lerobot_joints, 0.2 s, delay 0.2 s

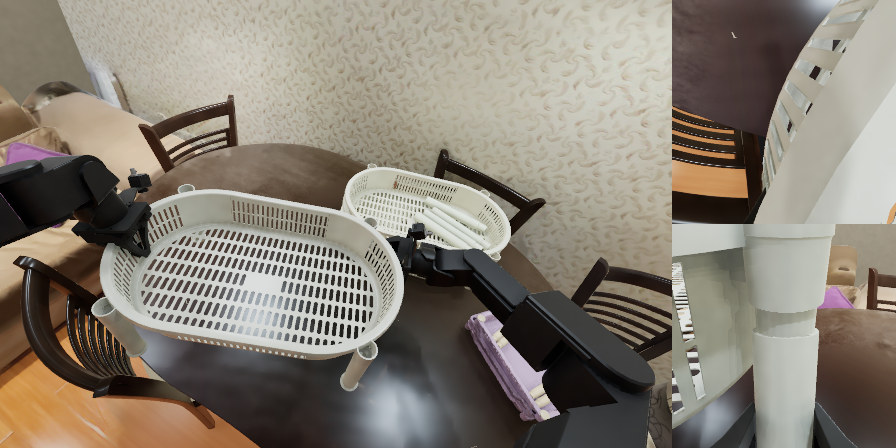R joints -67 58 80 -67 -62 56 -20, 511 -264 251, 38 92 -7, 93 -38 0, 26. L joints 101 -40 -100 88 117 31 -77, 497 182 292, -4 -25 -97, -24 -94 25, 11. Camera 103 -52 776, 67 -20 -71, -15 -98 14
{"right_j1.pos": -67.0, "right_j2.pos": 57.6, "right_j3.pos": 79.6, "right_j4.pos": -66.9, "right_j5.pos": -61.9, "right_j6.pos": 56.5, "right_j7.pos": -19.7, "right_grip.pos": 26, "left_j1.pos": 101.2, "left_j2.pos": -40.0, "left_j3.pos": -99.9, "left_j4.pos": 87.9, "left_j5.pos": 117.1, "left_j6.pos": 31.3, "left_j7.pos": -77.1, "left_grip.pos": 11}

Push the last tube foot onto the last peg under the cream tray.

{"right_j1.pos": -61.5, "right_j2.pos": 54.6, "right_j3.pos": 75.7, "right_j4.pos": -64.2, "right_j5.pos": -56.2, "right_j6.pos": 56.0, "right_j7.pos": -35.3, "right_grip.pos": 0, "left_j1.pos": 101.2, "left_j2.pos": -40.0, "left_j3.pos": -99.9, "left_j4.pos": 87.9, "left_j5.pos": 117.1, "left_j6.pos": 31.2, "left_j7.pos": -77.1, "left_grip.pos": 0}
